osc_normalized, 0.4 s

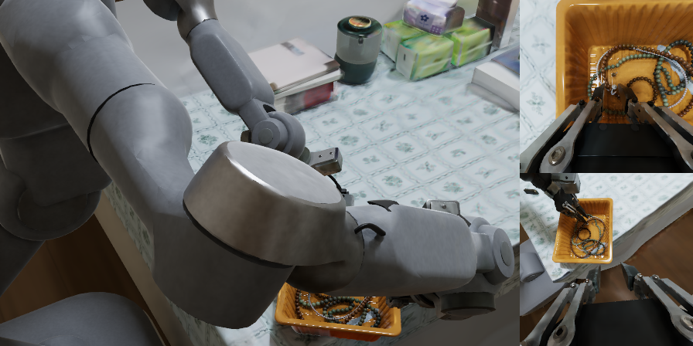R 390 -403 173, 25 43 -87, 87 -49 1, 40. L 437 -159 28, 33 -25 -91, -62 -78 -1, 26. Camera -126 -854 957, 38 67 -63, 87 -49 0

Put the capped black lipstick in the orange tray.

[0.000, 0.000, 0.000, 0.000, 0.000, 0.000, 0.08, 0.003, 0.000, -0.005, 0.000, 0.000, 0.000, 0.42]
